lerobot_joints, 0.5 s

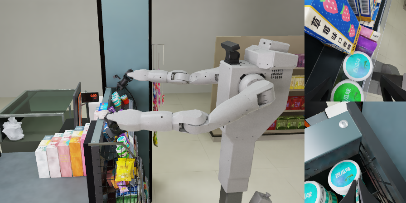R joints -62 -51 42 38 -69 -50 -13, 795 -744 133, 57 -32 -76, -49 -87 1, 4. L joints 74 21 -67 -38 20 38 87, 788 87 118, -14 -64 -75, -87 -28 40, 65. Torso joints -63. Base. Camera 759 1518 846, -11 -93 -34, -99 12 0
{"right_j1.pos": -62.5, "right_j2.pos": -50.6, "right_j3.pos": 41.7, "right_j4.pos": 37.9, "right_j5.pos": -68.5, "right_j6.pos": -50.4, "right_j7.pos": -13.4, "right_grip.pos": 4, "left_j1.pos": 73.9, "left_j2.pos": 21.0, "left_j3.pos": -67.1, "left_j4.pos": -38.0, "left_j5.pos": 20.3, "left_j6.pos": 37.7, "left_j7.pos": 86.6, "left_grip.pos": 72, "t1.pos": -63.3, "forward.pos": 0.0, "left.pos": 0.0, "turn_left.pos": 0.0}

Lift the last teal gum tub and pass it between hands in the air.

{"right_j1.pos": -71.2, "right_j2.pos": -45.1, "right_j3.pos": 48.3, "right_j4.pos": 24.8, "right_j5.pos": -64.7, "right_j6.pos": -48.8, "right_j7.pos": -7.4, "right_grip.pos": 4, "left_j1.pos": 73.9, "left_j2.pos": 21.0, "left_j3.pos": -67.1, "left_j4.pos": -38.0, "left_j5.pos": 20.3, "left_j6.pos": 37.7, "left_j7.pos": 86.6, "left_grip.pos": 73, "t1.pos": -63.3, "forward.pos": 0.0, "left.pos": 0.0, "turn_left.pos": 0.0}
